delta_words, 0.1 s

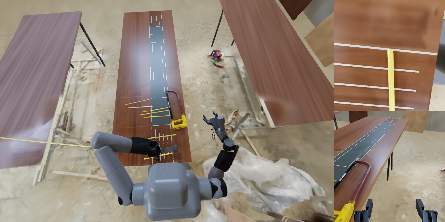R 304 996 423, -31 28 91, 95 -2 33, 70. L -85 1169 154, 0 100 0, 19 0 -98, 36. Camera 1190, -1 91 42, 100 1 0

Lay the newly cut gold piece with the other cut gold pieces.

L left 1 down 4 near 2 tipaway 0 close 1
